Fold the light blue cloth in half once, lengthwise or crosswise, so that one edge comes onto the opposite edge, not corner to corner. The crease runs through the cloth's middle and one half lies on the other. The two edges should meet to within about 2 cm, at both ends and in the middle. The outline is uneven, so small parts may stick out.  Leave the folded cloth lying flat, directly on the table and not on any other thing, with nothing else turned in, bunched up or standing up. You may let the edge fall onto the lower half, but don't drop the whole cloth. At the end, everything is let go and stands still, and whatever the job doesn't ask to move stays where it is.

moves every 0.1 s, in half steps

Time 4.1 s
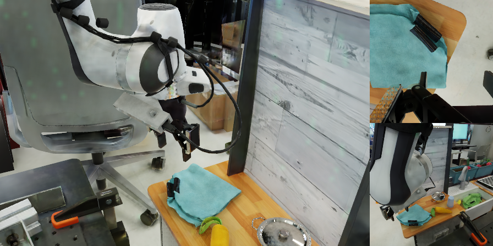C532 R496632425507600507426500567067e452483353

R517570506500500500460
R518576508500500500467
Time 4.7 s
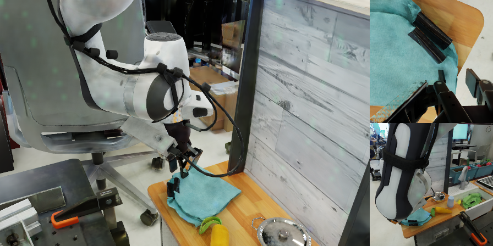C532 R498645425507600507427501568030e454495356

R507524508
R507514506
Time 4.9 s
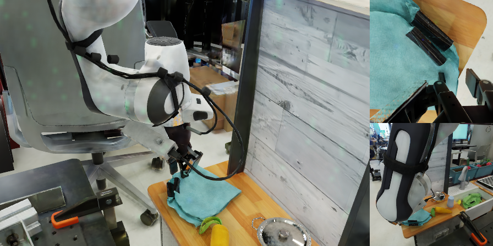C532 R498647426507599507426501568030e455497356

R504510505
R503508503501498502470
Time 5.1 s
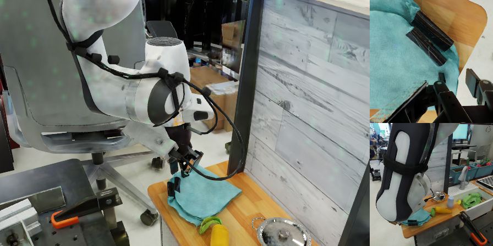C532 R499647426508599507427501568028e455497356

R503508501501498502470
R503508501501498502473
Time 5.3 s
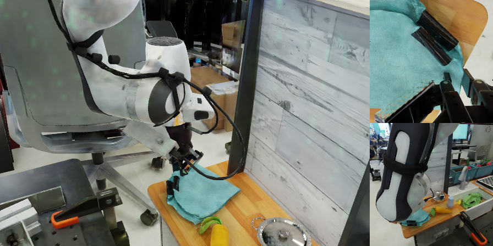C532 R499647427508599507427501568013e455497356

R500510500501498502483
R497512497499498503491
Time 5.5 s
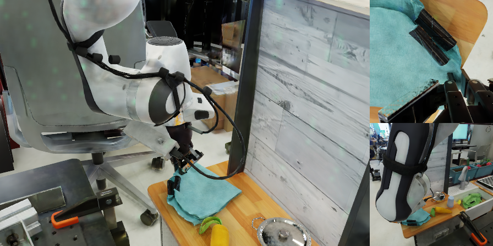C532 R499647427508599508427501568009e455497356

R497510497499498503491
R499508496499498503491
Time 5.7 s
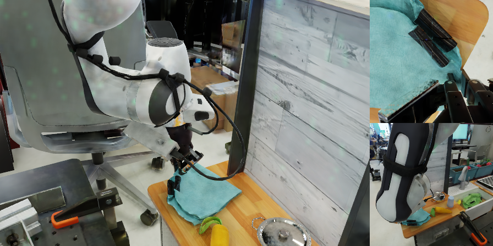C532 R499648427508599507426501567009e455498357

R499504496
R499504496
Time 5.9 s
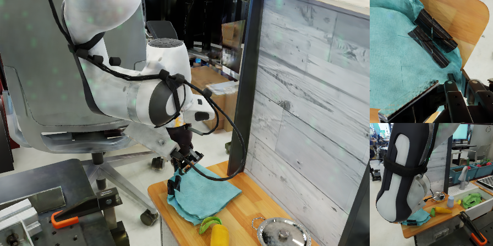C532 R499648427508599508426500567009e455498356

R499502496
R499502496
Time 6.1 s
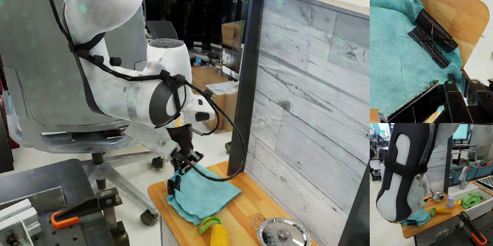C532 R499648427507599508426500567009e455498356

R499486496
R499472496
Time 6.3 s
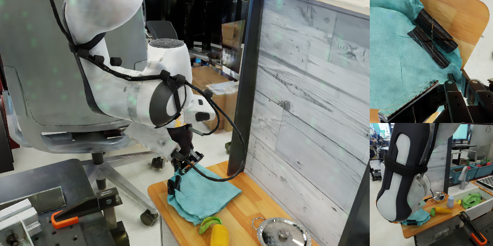C532 R499648427507599508426500567009e455498356

R502450493
R503428490
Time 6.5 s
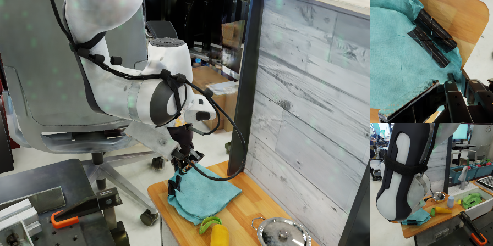C532 R500647427507599508426500567009e456498356

R509410484
R511396478
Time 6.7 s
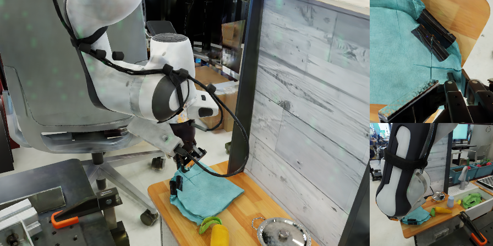C532 R501645427507599508426500567009e456496355

R505408479
R496426480
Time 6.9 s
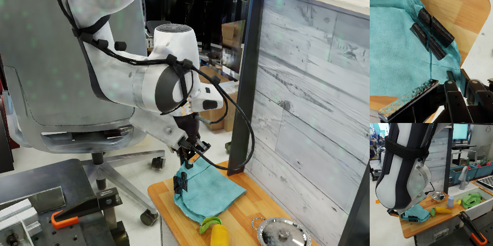C532 R503639426507599508426500567009e456492354

R488446485
R482460488
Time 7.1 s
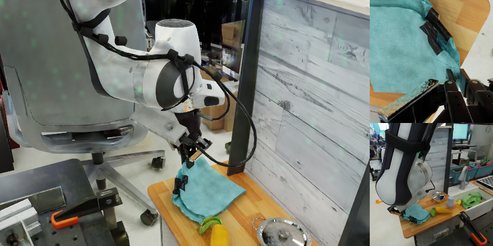C532 R503638425507599507426500567009e456490353

R484466491
R486464493
